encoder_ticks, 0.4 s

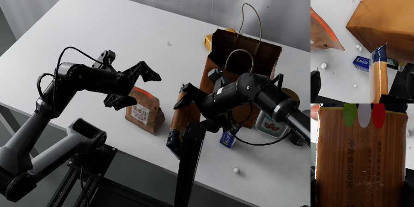R joints 54 85 -65 33 52 35, 136 44 216, -10 61 -78, -6 -79 -61, 78. L joints -8 27 -37 -30 61 -51, 143 183 251, 59 -47 -65, 44 -49 75, 100. Camera -323 -75 933, 52 25 -82, 43 -90 -1
2666,3014,1305,2427,2638,2446,78,1953,2350,1628,1711,2739,1470,100

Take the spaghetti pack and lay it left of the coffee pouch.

2588,2970,1404,2624,2611,2454,37,1888,2409,1611,1637,2731,1312,100
